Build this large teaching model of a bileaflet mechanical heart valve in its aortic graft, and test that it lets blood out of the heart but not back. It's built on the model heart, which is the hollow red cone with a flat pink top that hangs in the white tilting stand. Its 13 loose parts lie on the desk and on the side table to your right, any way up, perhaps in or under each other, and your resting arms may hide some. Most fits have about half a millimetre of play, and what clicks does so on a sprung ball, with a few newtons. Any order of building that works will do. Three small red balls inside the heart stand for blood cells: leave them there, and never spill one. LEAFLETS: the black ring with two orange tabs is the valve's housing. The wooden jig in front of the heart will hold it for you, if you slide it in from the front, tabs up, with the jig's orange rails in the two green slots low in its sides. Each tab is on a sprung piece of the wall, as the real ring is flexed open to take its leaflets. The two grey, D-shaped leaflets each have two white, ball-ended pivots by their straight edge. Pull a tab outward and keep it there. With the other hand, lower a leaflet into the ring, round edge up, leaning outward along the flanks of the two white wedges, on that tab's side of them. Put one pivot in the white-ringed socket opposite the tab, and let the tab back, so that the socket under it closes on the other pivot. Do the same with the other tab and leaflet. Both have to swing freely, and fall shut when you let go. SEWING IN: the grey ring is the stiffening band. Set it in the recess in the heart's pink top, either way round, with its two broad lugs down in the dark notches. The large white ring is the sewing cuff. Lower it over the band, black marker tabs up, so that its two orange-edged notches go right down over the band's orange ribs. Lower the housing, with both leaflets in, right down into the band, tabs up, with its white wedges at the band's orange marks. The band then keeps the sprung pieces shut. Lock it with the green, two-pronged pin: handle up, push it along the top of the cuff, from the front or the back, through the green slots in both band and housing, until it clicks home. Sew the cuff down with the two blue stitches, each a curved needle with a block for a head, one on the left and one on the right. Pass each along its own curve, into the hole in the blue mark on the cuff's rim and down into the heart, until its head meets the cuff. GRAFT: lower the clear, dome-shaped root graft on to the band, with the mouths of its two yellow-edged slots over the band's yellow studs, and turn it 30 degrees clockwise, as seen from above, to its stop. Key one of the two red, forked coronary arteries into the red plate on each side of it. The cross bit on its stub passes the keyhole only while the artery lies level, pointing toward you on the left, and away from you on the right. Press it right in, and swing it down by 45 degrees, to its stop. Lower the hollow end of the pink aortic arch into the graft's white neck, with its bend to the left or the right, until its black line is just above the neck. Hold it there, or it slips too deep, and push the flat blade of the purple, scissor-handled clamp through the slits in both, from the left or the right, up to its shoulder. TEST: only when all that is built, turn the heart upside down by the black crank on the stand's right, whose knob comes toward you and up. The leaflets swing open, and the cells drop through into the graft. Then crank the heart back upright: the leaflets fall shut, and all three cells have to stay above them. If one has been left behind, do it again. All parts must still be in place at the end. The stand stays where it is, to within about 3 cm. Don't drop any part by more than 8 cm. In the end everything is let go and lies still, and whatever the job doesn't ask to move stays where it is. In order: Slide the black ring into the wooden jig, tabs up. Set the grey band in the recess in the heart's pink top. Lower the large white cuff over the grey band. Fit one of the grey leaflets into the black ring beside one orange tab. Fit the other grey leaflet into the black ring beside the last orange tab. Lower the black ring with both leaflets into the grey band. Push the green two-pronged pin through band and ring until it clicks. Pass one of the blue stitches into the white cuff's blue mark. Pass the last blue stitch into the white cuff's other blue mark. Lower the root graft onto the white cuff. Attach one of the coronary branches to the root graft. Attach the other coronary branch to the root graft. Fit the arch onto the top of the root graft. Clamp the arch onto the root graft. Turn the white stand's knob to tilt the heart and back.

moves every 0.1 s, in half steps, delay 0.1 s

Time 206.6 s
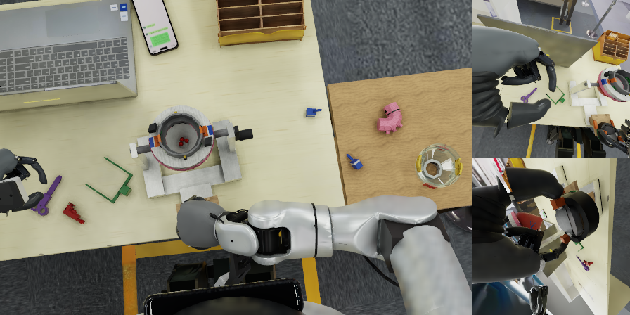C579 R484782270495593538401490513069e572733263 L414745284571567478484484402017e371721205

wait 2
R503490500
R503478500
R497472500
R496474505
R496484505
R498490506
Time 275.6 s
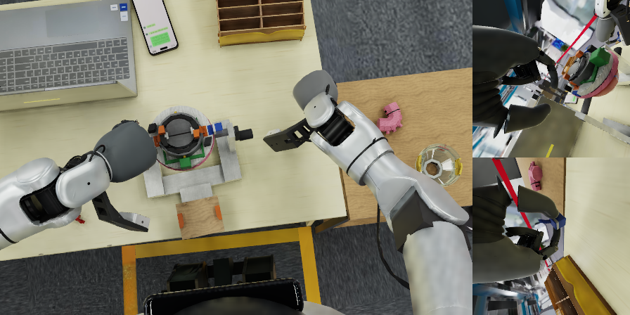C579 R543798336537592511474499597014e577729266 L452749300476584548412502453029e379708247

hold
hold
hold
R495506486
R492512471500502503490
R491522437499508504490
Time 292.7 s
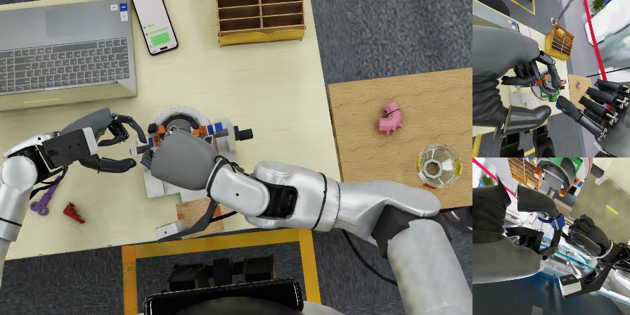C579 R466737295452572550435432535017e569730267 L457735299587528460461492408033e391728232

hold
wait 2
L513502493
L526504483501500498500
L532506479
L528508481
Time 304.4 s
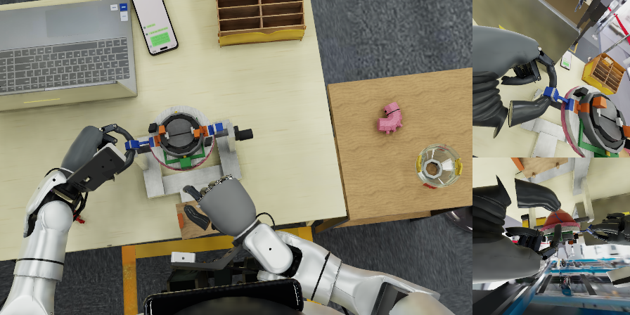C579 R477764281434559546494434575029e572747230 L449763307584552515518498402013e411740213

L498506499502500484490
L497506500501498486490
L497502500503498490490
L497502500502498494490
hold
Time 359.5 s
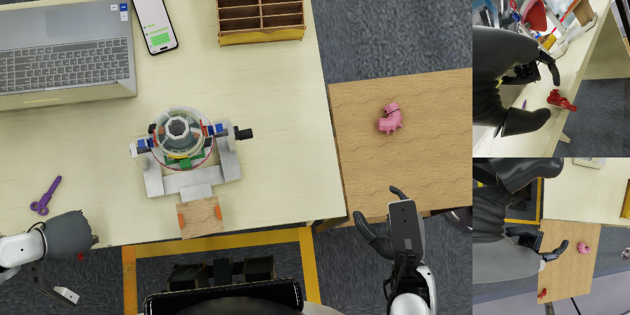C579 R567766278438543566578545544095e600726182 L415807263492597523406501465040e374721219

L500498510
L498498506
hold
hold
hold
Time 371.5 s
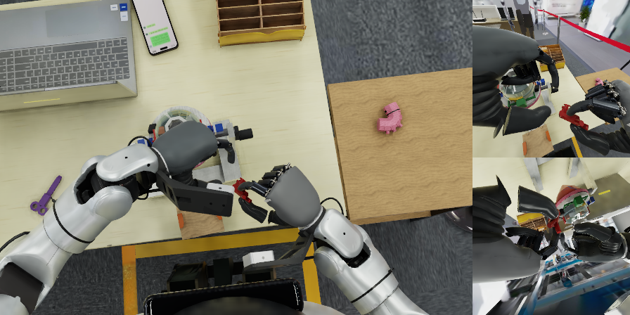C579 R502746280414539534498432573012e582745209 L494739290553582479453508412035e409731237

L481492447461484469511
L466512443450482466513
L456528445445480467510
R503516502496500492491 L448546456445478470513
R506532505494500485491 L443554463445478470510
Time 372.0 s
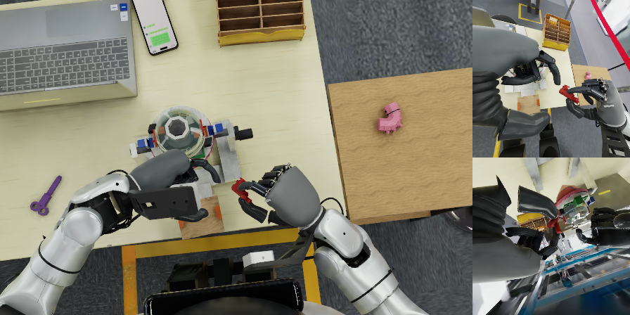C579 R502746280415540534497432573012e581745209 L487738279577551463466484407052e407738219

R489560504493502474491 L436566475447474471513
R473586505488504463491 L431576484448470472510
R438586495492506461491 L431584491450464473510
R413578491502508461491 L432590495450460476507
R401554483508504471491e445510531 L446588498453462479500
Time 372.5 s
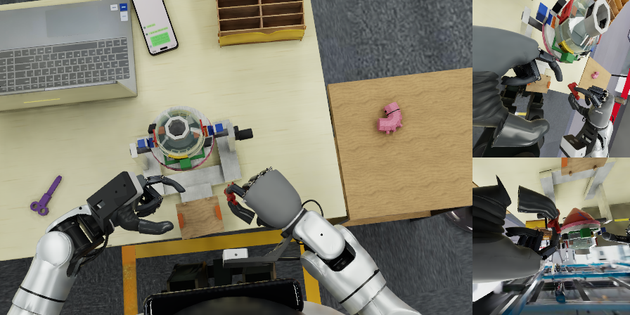C579 R495764281432565535482439577012e577746212 L469754277596511473482451415068e404739201

R403536485511502476491e466508560 L458584502456462481500
R417520489513500480491 L476568504464470484500
R430508488515500484491 L490556503470476487500
R451502492513500490491e486498563 L499538504480482490500e535504492
R464500494511498493491 L504526501485490493500e529504495
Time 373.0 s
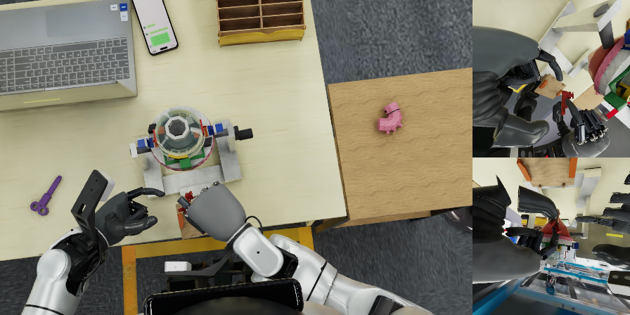C579 R474771278447572545473435571012e568748223 L460771278600493500495428431069e409740194

R483502499504498495491 L508512499491496495500
R494502498 L504504498
hold
hold
hold
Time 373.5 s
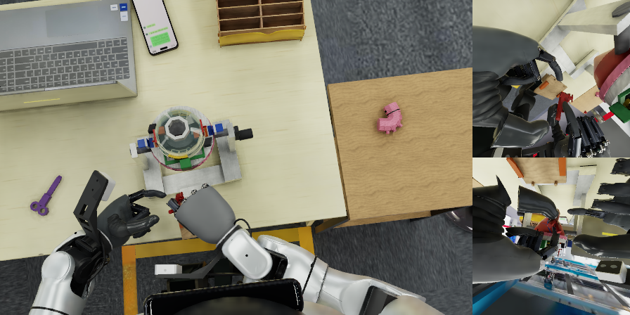C579 R470771277448572546471434569012e567748228 L461773278599490504495424435069e413740194

hold
L516500500
L530496498503498500500
L535494497
L531494499
L526494500501500498494
L522494502501500498494
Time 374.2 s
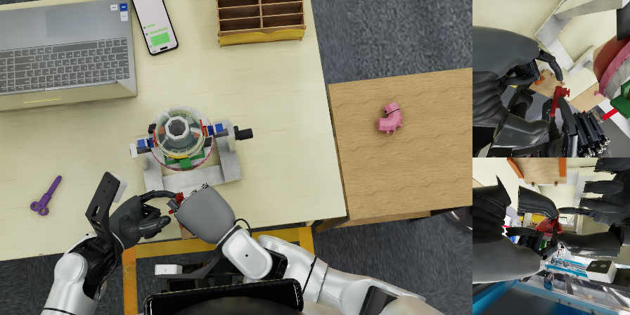C579 R470771277448572546470434569012e567748228 L467773278599490505496425434069e416740193

L512498501
L507498501
hold
hold
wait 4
L500500500500500500460
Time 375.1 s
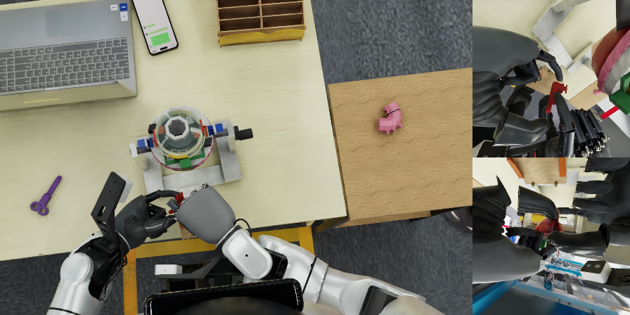C579 R470771277448572546470434569012e567748228 L469772278599490505495425434067e418741193

L500500500500500500460
L499500502499500502460
R495494496 L495502503499498502461
R495494496 L493502502500498500461
R495494496 L493502502500498500461
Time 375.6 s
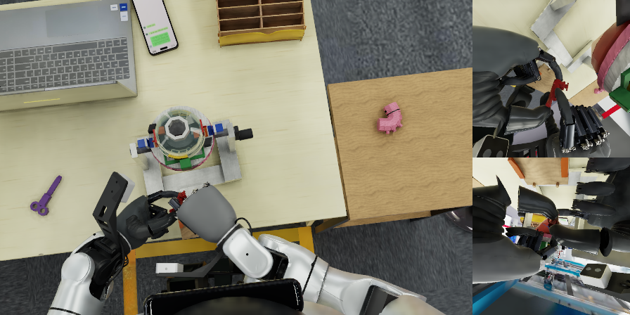C579 R471772278449572546470435569011e567747228 L470772278599489504495425434042e418741193

R495494496 L493502502
R495494496 L493502502
R495496496 L493502502
R495496496 L493502502
R495494496 L493502502
R495494496 L495502503
R495496496 L495502503
R495496496 L493504502
R495496496 L496502502
R495494496 L498500499
R495494496 L500498497
R495496496 L501498496
R497496498 L501498498
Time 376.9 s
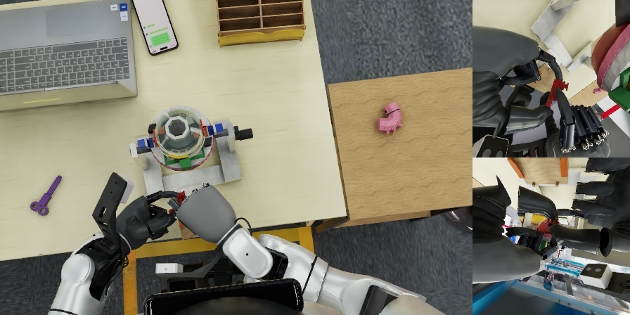C579 R471772278449572546470434569011e567747228 L470771278599489505495425434042e418740193

R497498498
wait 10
R498498499502500501506
hold
hold
hold
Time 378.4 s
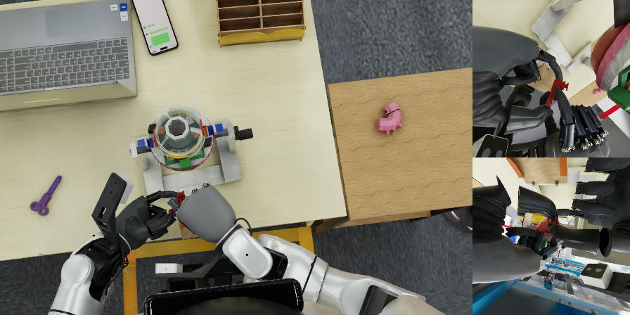C579 R471771278448572547471434569011e567747228 L470771278599490505496425434042e418740192

hold
R498498496500498500514
hold
R500500497500500500494
R505504504498502499489
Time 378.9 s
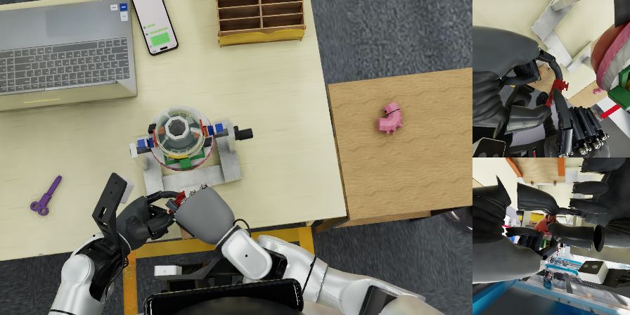C579 R470771277447571546470434569018e566747228 L470771278599490505496425434041e418740192

R503504502498500499495
R503502502
hold
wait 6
R502502501500502500508
R502502501500502500508
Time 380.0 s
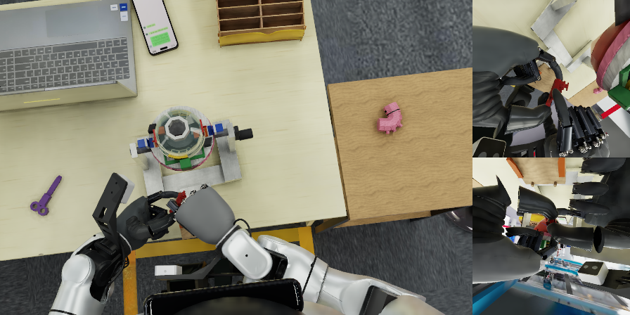C579 R470771277448572546470434569011e567747228 L470771277599489505495425434041e418740192

hold
hold
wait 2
R498500499500498500505
R498500499500500500505
hold
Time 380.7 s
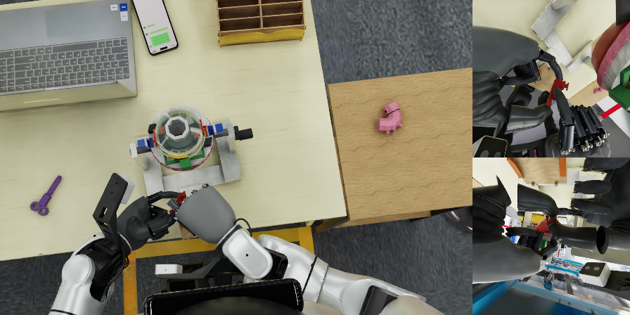C579 R471771277448572546470434569016e567747228 L470771277599489505495425434041e418740192

hold
hold
hold
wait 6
R500500500500500500516
R500500500500500500516
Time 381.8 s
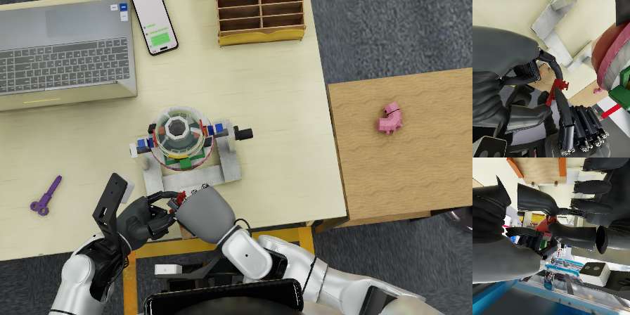C579 R470771277448572546471434569020e567748228 L470771277599490505495425434041e418740192

R500500500500500500508
hold
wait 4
R506494499
R510486497
R515482497e527496521
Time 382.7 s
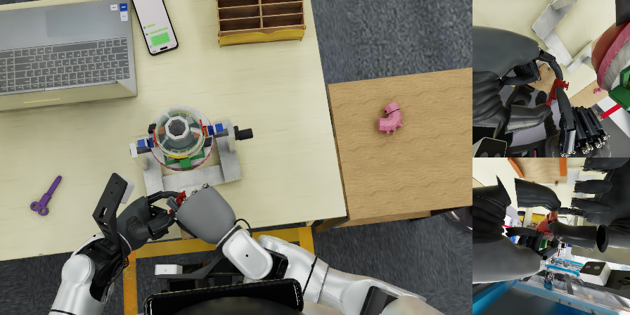C579 R471770277448572546470434569030e567747228 L470771277599490505495425434040e418740192

R517480498e532494527
R521472499
R524466496
R521474496
R517482498
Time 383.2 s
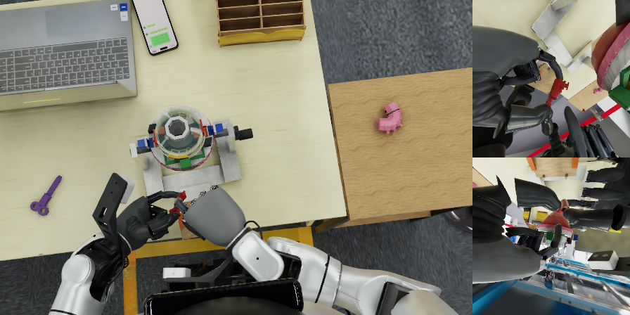C579 R475764276448572546470434569030e574747231 L470771277599490505495425434040e418740192

R510490500e514496511
R506496502e507498511
R500496503
R500496503
R500496503
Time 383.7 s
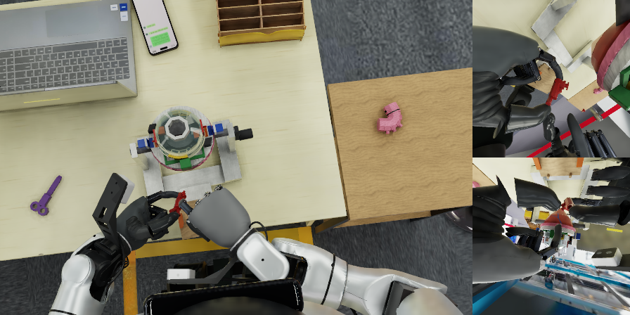C579 R477763275448572546470434569030e576746232 L470771277599490505495425434040e418740192

R500496503
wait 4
R506492512494498501500 L490500503507504508490
R513484523489498501500 L481498505512506514490
R524464544483498502500 L469486511523512526490
R530450556476496504500 L462476513531520535490
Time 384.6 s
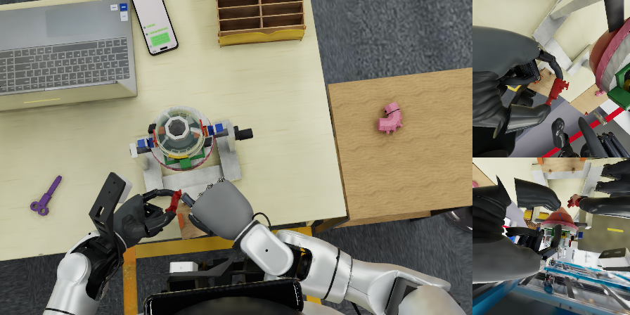C579 R479760278447575540470439573030e578745234 L467771278600497501499429430040e415740193

R536428571475492506500 L465460516535522543490
R537418572475490503500 L472452516537522547490
R535414581478492503500 L480448520537518550490
R530418585479492504500 L480448525535514553490
R523432597475492503500 L480450535535508553490
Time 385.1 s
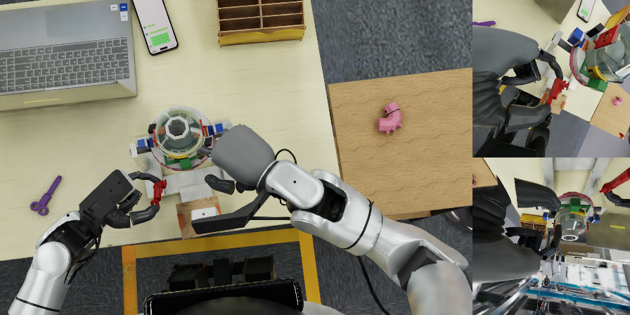C579 R487743295442580515464459584030e581740248 L461761282592539489508456411040e403739198

R518448603468492502500 L478454544538502552490
R504466582464490510500 L476466553534498547490
R494482559463488514500 L477476558531498542490
R491496534470488512500 L481488556526498535490
R492496519477490513500 L485496552519500530490e513502535
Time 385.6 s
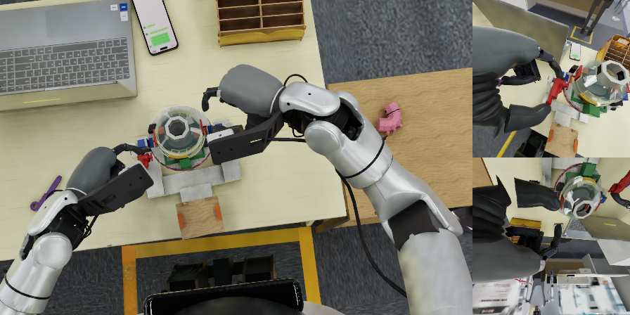C579 R489734314436575484457483588030e576731264 L455753293566575505520490402040e398738207

R494500508483492509500 L488502539513500523490e518504522
R497500508489496507500 L499500527509500512490
R498500503495498503500 L503502512503500505490
L502500504
hold
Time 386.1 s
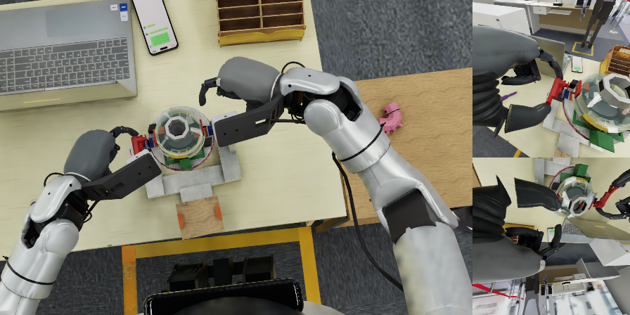C579 R489733316433569472453489588030e573729267 L453753300554583513520501402039e400738212

hold
Le527508491
Le555516482
L509502495e571518477
L508500496e577514479
hold
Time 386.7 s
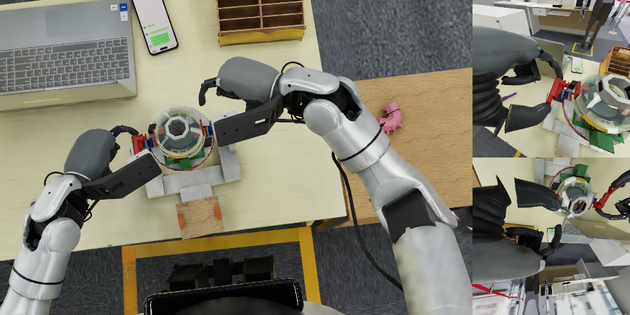C579 R488733316433569472453490588030e573729267 L453753301554583513520503402039e408740210

L497504498
L491506498
L493504499
hold
hold
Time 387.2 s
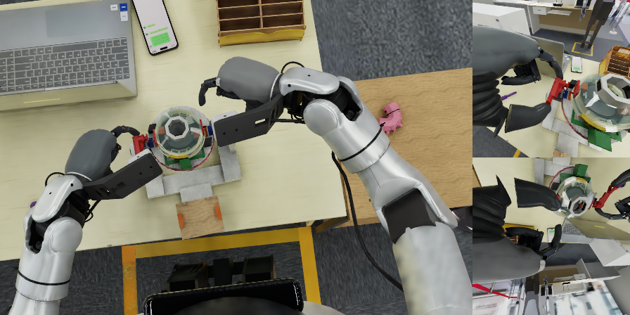C579 R488733316433569472453490588030e573729267 L454753301554583513520502402039e413741208

hold
hold
hold
hold
L504500501
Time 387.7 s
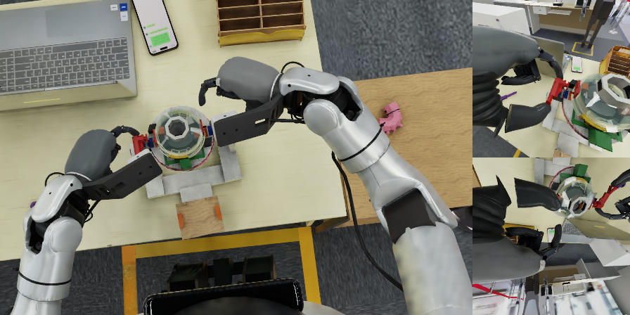C579 R488733316433569472453490588030e573729267 L453753301554583513520501402039e414741208

L510500503
L512500504
L512500504
L508500503
hold
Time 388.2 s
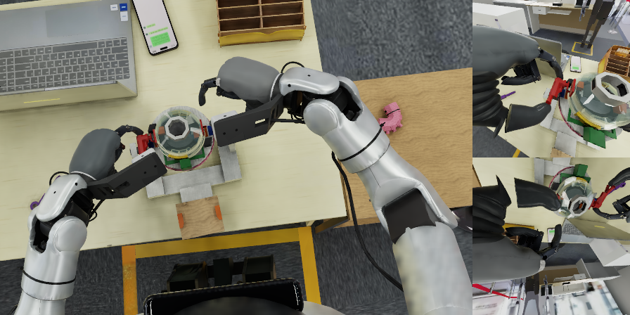C579 R488733316433569472453490588030e573729267 L456753301555583512520501402039e415741209

hold
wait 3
L501502498503500500490
L504502498504498498490
L504504495503496500490
L505504494503496500490
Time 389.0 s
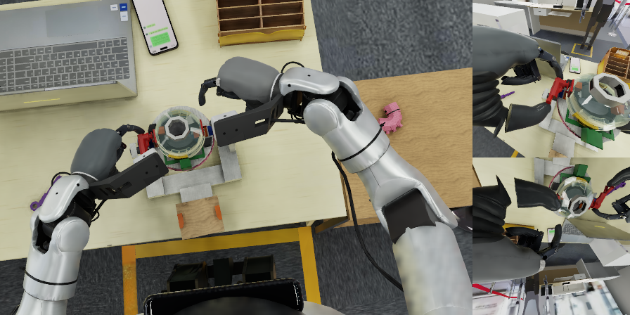C579 R488733316433569472453490588030e573729267 L456753301554583515522503402039e416741208

L504502495
hold
hold
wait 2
L501498498501500498490
L503498500
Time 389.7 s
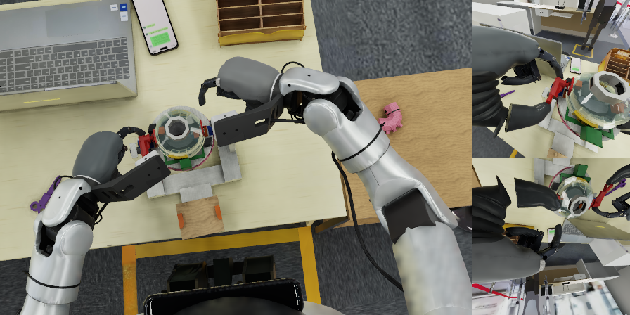C579 R488733316433569472453490588031e573729267 L456754301554582516523504403038e416741207

L503500500
L504500501
L504500501
L504500501
L504500501
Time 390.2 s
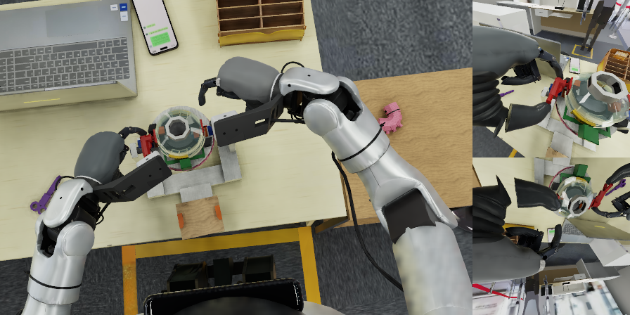C579 R488733316433569472453490588031e573729267 L457753300555582517523504403038e417741207

L504500501
L506500502
L506500502
L500500500
hold
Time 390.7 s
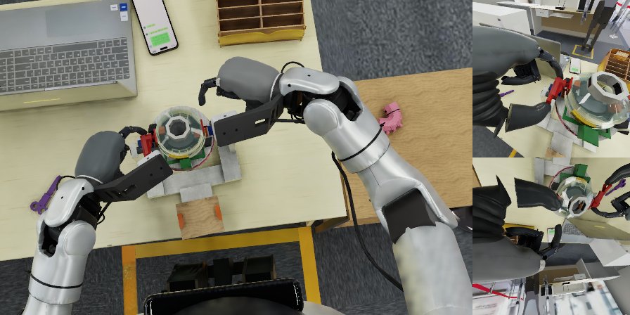C579 R488733316433569472453490588031e573729267 L457753301555582517523504403038e417741207

hold
hold
hold
L498500499
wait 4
L498500499
L497500498
L498500499
L500500500
L502500501
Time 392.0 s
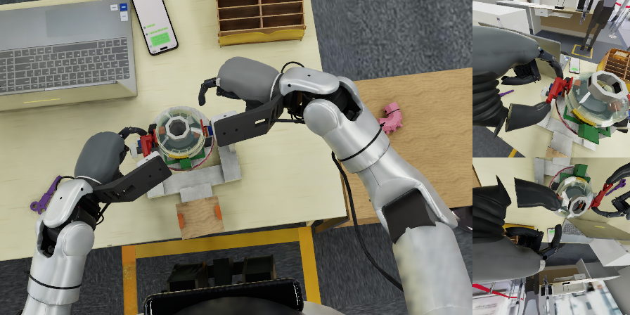C579 R488733316433569472453490588031e573729267 L457753300555582517523504403038e417741207

L504500501
L504500501
L506500502
L506500502
L509500502
L506498502
L506498502
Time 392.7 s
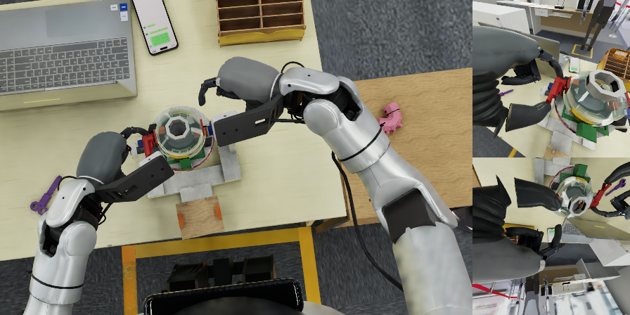C579 R488733316433569472453490588031e573729267 L458754300555582516523504403038e417741207

L506498502
L506498502
L506498502
L506498502
L506498502
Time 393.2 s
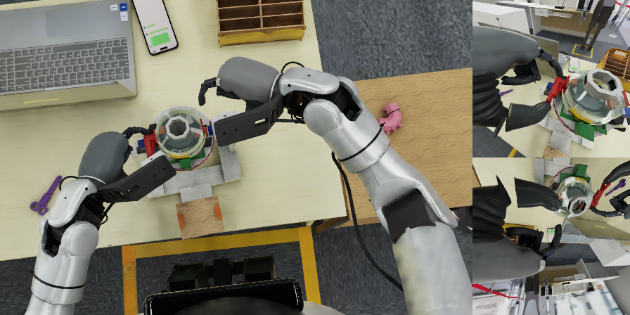C579 R488733316433569472453490588031e573729267 L459754300555582516523504403038e418741207

L506500502
L506498502
L500500500
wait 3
L500502500504500501490
L500502500512498501490
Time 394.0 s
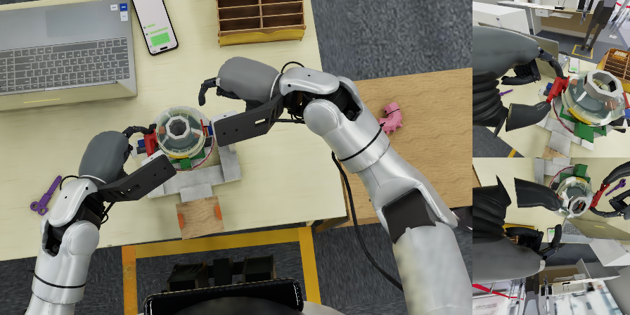C579 R488733316433569472453490588031e573729267 L459754301555582517523505403037e418741207

L501504498515498504490
L501506498515500504490
L500508500518500504490
L500508500520500503490
L500508497522500504490
